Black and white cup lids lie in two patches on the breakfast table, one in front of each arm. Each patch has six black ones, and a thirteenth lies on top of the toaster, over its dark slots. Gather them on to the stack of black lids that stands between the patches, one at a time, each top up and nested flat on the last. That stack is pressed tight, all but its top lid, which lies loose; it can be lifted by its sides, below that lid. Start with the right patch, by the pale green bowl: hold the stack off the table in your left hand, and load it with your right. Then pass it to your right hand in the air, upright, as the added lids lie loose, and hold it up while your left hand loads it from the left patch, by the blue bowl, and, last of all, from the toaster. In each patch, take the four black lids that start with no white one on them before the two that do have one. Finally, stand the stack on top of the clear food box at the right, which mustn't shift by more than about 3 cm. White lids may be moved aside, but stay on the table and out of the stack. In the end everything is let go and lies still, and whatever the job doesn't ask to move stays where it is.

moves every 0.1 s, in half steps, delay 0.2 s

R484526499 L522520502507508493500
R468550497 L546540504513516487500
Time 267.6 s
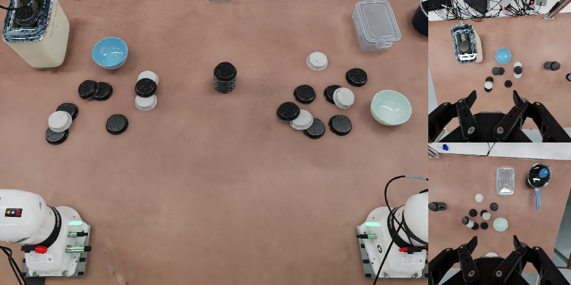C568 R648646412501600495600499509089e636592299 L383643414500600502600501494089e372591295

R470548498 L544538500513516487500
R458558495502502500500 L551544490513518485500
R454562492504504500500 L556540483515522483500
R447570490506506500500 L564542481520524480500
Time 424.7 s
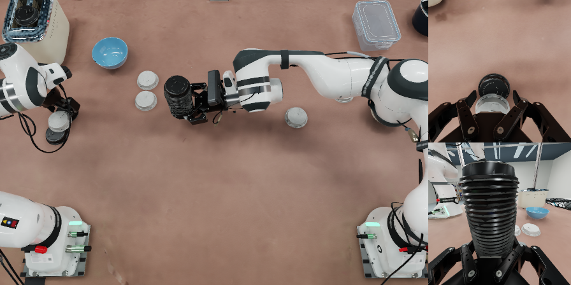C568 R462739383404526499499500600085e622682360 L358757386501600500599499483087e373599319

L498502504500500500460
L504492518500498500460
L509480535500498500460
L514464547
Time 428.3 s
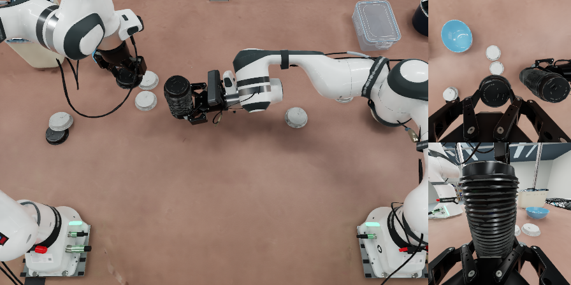C568 R462739383404526499499500600085e622682360 L431705390501600500598499479074e377591294

L560464479
L568470480498496504490
L580480481498496504490
L588490483498496504490
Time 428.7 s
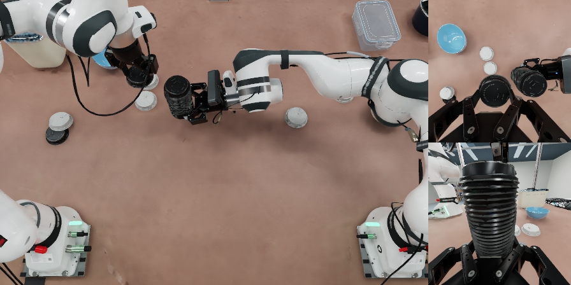C568 R462739383404526499499500600085e622682360 L441700388501600501597499478074e379591294

L586496485498496504490
L561498489498494504490
L549500490498494504490
L539502493498494504490
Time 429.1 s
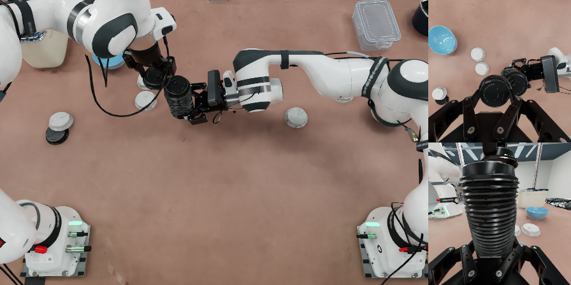C568 R462739383404526499499500600085e622682360 L454700386502600501597499477074e383592296

L533500493498494504490
L531500491498494504490
L527498492500494504490
L523496492500494504490
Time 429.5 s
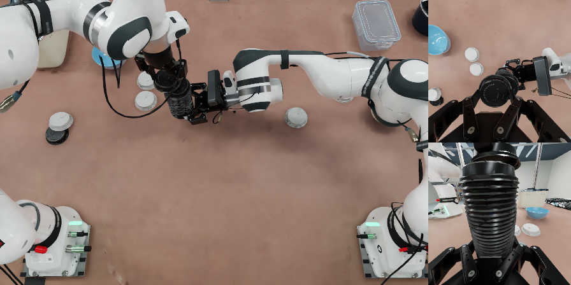C568 R462739383404526499499500600085e622682360 L461702385501600500597499477074e386594300

L519494494500494502490
L516492495
L514492495
L516492495502494502490
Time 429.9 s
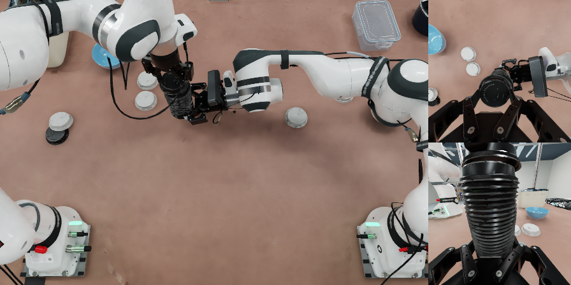C568 R462739383404526499499500600085e622682360 L464704384501600499597499477074e388595301

L512490495502494502490
L508490497
L502488498
L500488500
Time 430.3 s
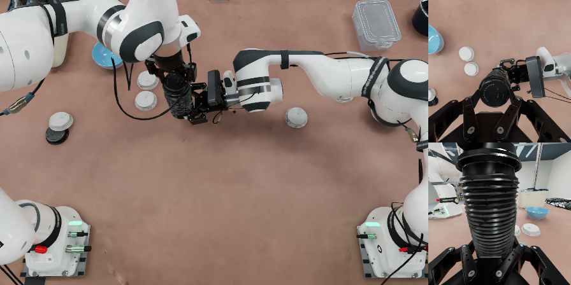C568 R462739383404526499499500600085e622682360 L467705384501600499597499477074e390595302

L498486500
L498486500
L498488500
L494490500
